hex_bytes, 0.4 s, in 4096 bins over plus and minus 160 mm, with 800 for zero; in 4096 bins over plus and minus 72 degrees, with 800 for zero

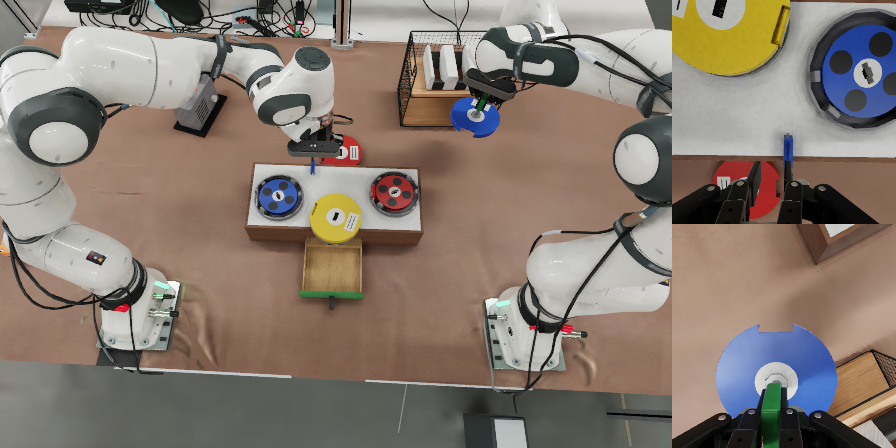R 413 885 750, -1 100 0, -88 0 47, 14. L -41 938 613, -2 100 0, -100 -2 2, 26. Camera 1116, 1 92 40, 100 -1 0

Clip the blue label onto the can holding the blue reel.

800800800800800800FF87D18808F37FD7FA80BB62
